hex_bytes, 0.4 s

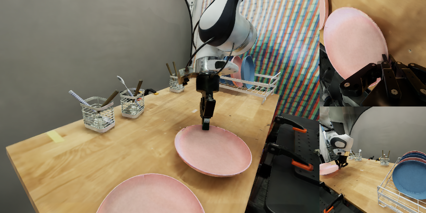R 159 266 438, -4 88 -47, 11 47 87, 5. Camera 319, 1 42 91, 100 -3 0

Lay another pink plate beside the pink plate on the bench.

7FD8528A17FD8017FFFFE
